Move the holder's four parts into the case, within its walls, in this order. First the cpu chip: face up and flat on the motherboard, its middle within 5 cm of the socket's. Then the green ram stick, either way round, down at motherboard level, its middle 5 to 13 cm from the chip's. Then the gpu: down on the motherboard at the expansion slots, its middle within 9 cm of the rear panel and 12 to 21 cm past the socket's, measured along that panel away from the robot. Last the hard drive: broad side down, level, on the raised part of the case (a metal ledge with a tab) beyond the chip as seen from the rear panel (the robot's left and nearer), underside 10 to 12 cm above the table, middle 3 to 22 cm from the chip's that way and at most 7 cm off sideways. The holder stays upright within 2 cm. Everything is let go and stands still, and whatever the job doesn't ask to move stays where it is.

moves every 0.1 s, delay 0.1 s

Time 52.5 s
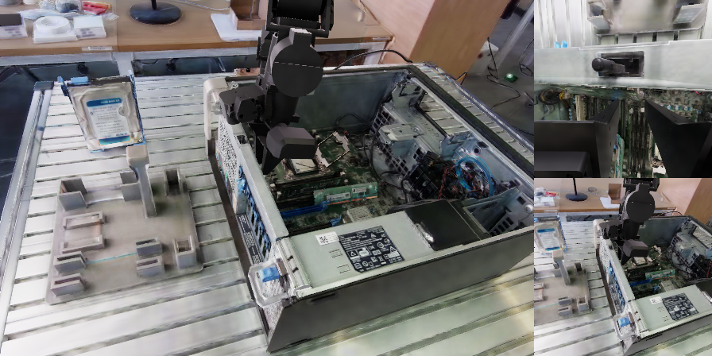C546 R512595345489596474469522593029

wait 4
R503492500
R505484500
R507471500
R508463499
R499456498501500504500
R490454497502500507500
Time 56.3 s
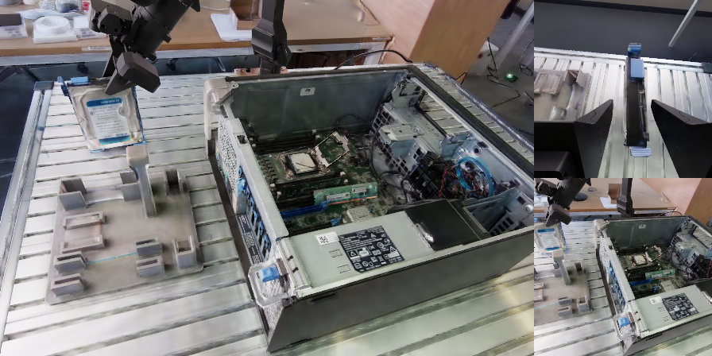C546 R440586379438575476462498592044

R491511497
R495506498501500500460
R499503499501500500460
R500501500500500500471
R499500501500500500481
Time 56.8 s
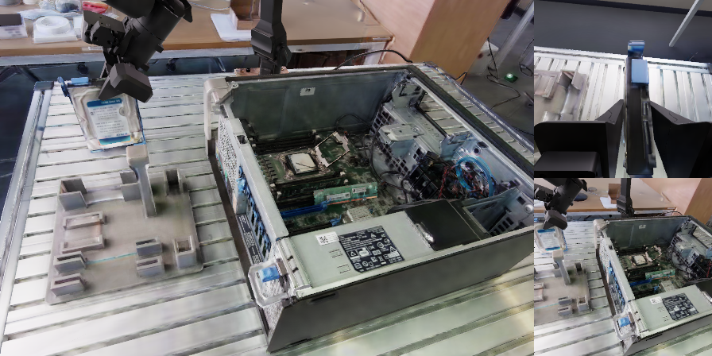C546 R437590378438575476462498592020

R500501500500500499481
R500500500500500500481
hold
hold
hold
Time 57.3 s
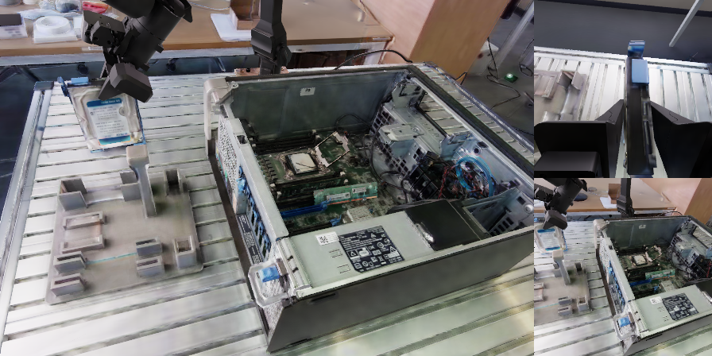C546 R437590378438575476462498592020

hold
R500492500
R501484500
R503469495499498501490
R506457490498496502490
R515448483497492503490
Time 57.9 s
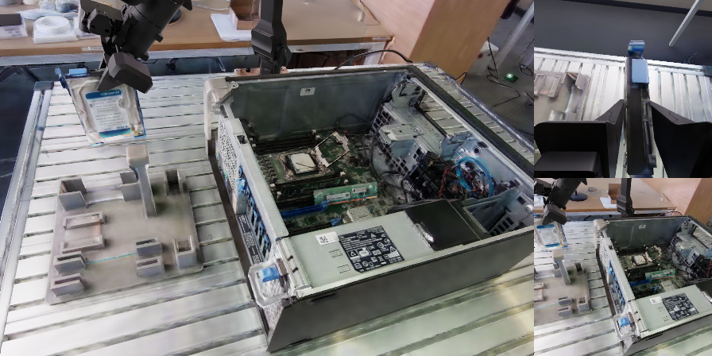C546 R439581377439575475459497591020

R523444478497490503490
R532442475496487504490
R536442475495486504490
R540443478494485505490
R543446481494484505490
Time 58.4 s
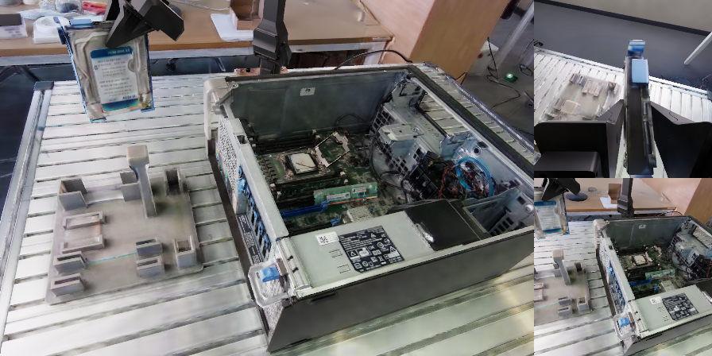C546 R455554365443570457440500580020

R548451484494483504490
R552457486494482502490
R556469489496481500490
R558479491498480498490
R562491494501479497490
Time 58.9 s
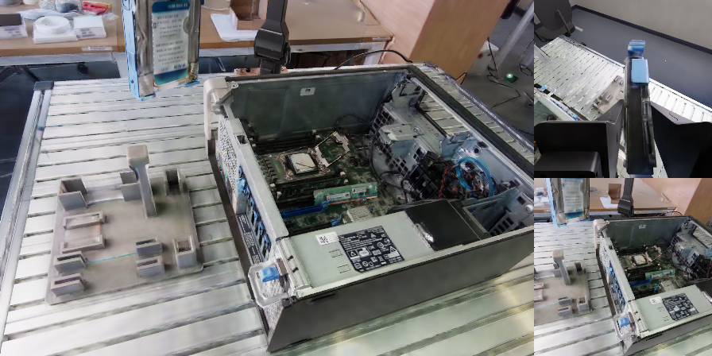C546 R481537358459566437418504557020

R564497495502478496490
R565504498502478494490
R566507500502477493490
R568511504502477492490
R568512506502477492490
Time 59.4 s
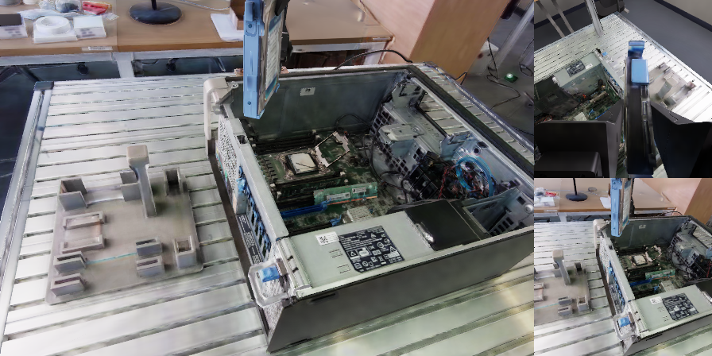C546 R515540358493572431403511522020

R568515510502477491490
R567516513502477490490
R565520518502479489490
R563522520502480488490
R557524520501483486490
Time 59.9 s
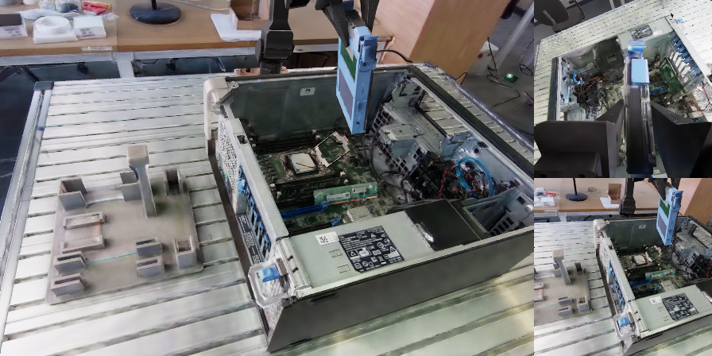C546 R548550367531574440405528486020

R554524519501485485490
R547519512502491483490
R543515507503494482490
R534510503503497484490
R527508502503497488490
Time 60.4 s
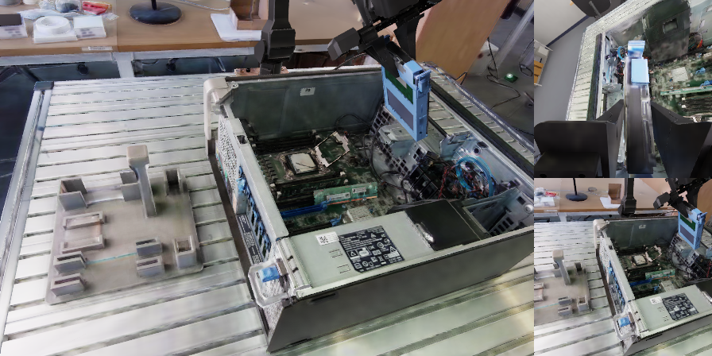C546 R571561373559564450420554475020

R514503500502499493490
R505499500
R500497499
R501498500
R501496499
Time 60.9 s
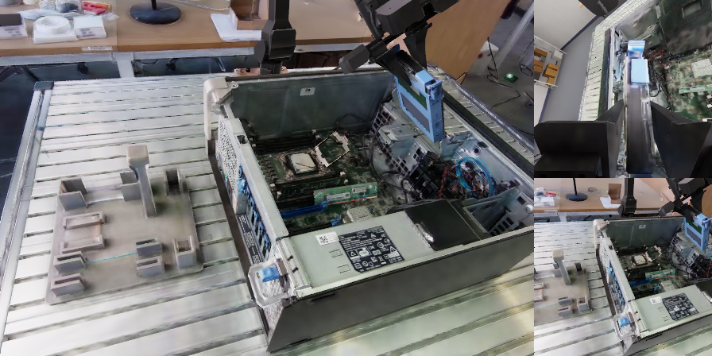C546 R574562373562561452423559476020

R501496499
R500497500
hold
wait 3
R503503500
R506506500501499500490
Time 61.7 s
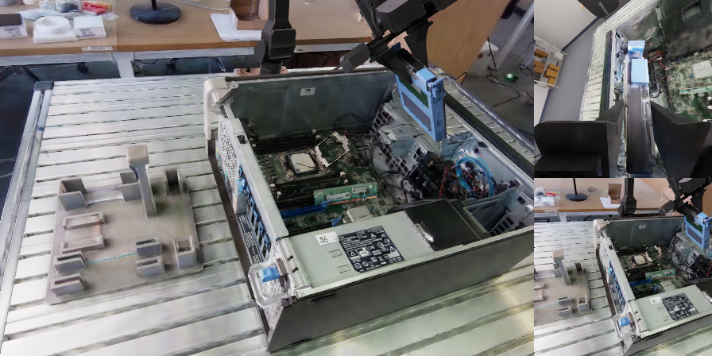C546 R574562373563561451423559475020

R508510501
R509512501502499500490
R509511501502499500490
R508509500502499500490
R504505500
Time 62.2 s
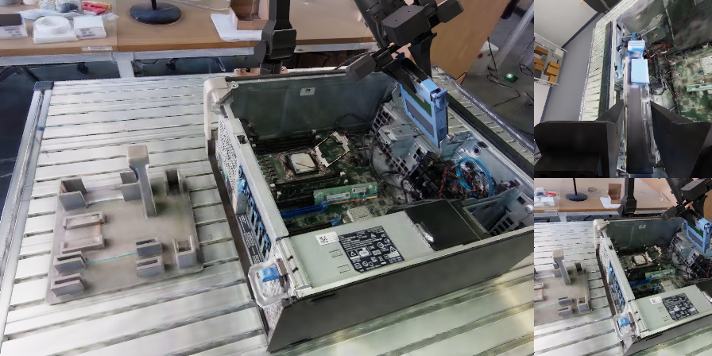C546 R579566374564562454424560475020

R502502500
R497505500501500500540
R493508498501500500540
R489515497501500500540
R488517496500500500540
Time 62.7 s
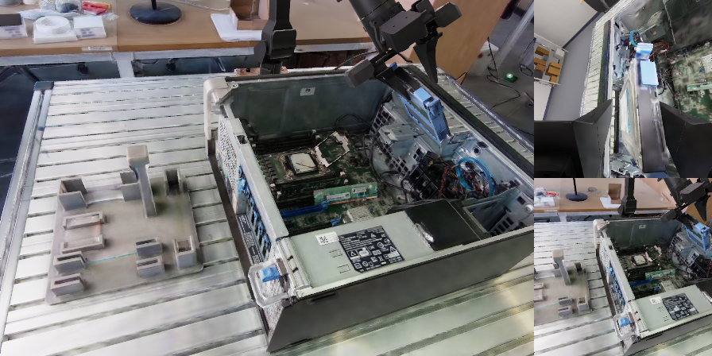C546 R577569373564561454425561476065

R490521497500499501522
R493522498500499501511
R498523499
R502524501
R504525502
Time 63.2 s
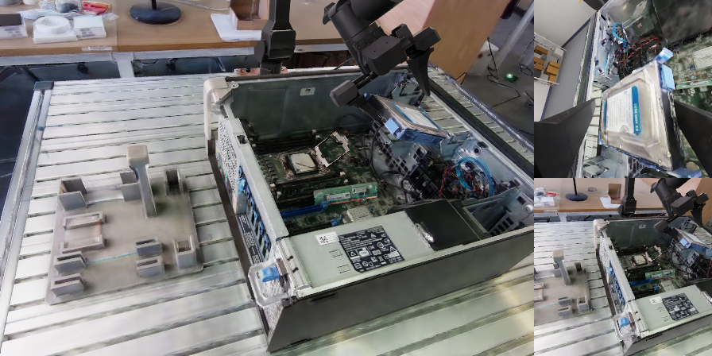C546 R574579372565561454425561475086

R505526502
R505525502
R504523502
R503518502
R502515502
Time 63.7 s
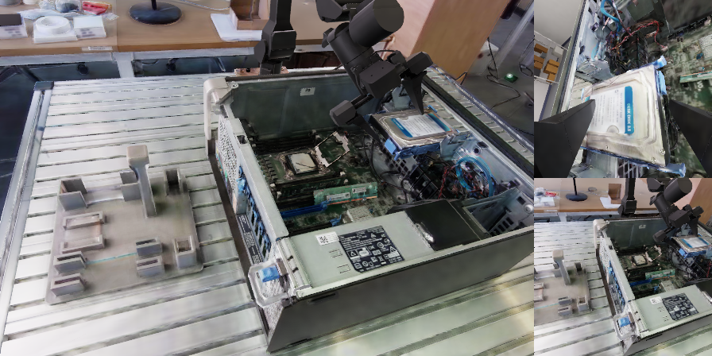C546 R576588372565561454425561474086

R501509501
R500505501
R500503501
R499503501
R499503501
R499503500
R499503500
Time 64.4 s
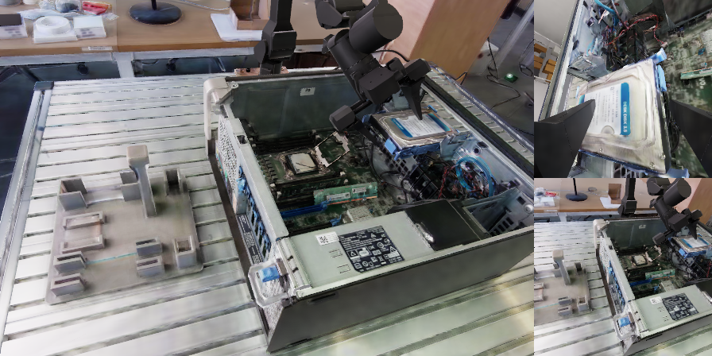C546 R577590373565561454425560474086

R500502501
hold
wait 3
R496495499500500501500
R491490497499500503500
R486483495498500505500
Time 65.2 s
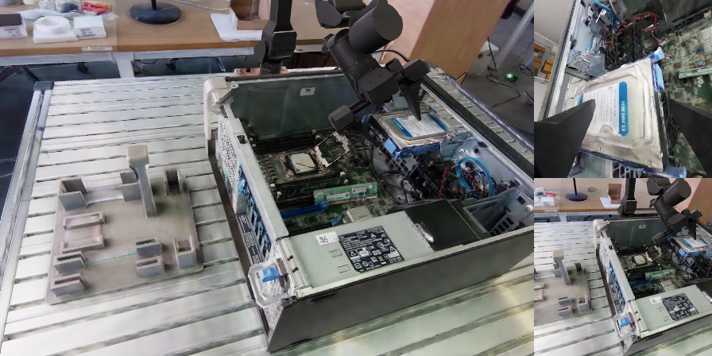C546 R576590373564562455424560475086

R483479494498500507500
R480476491499500511500
R479475488500501515500
R479471486501500522500
R478471486503499528500
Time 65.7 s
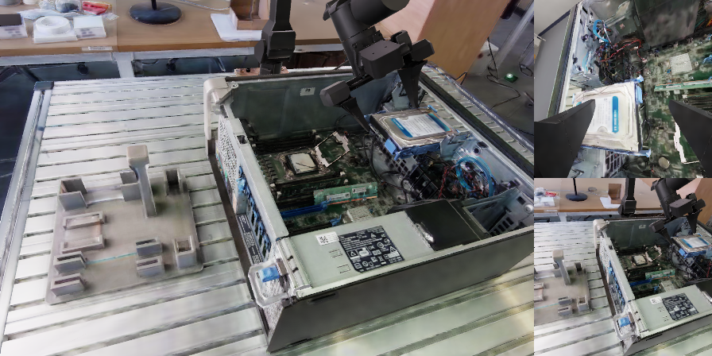C546 R566577367548575454412541475086

R477470492504497530500
R476472498505496529500
R480477501504496522500
R485484503503497515500
R494493502501498507500
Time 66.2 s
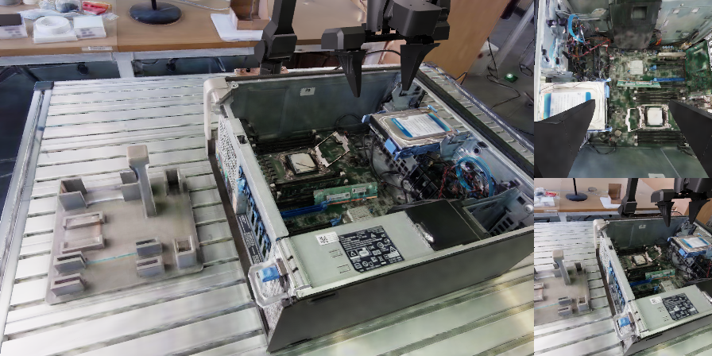C546 R556565365515591461405503469086

R498497501
hold
hold
hold
hold
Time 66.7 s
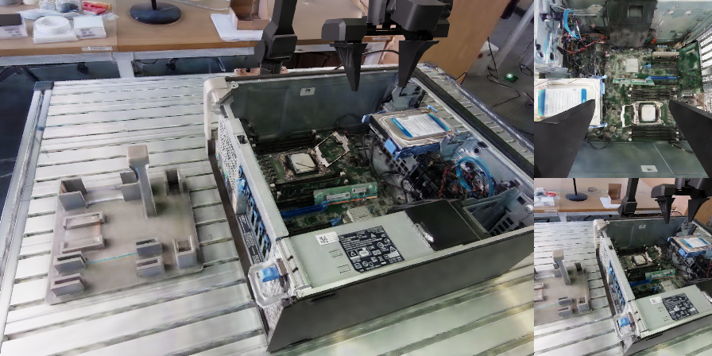C546 R555565365513591461405500469086

hold
hold
hold
hold
hold
